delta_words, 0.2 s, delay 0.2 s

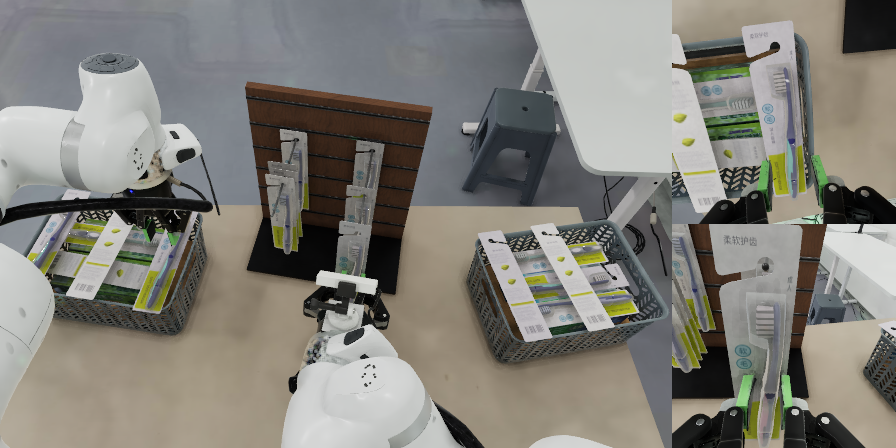R 52 751 426, 17 32 93, 98 -1 -17, 21. L -281 752 512, -1 100 -9, 99 0 -15, 35. Camera 956, 3 81 59, 100 -3 0

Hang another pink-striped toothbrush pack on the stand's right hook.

R right 1 down 5 away 11 close 21 L right 0 tipaway 0 open 1
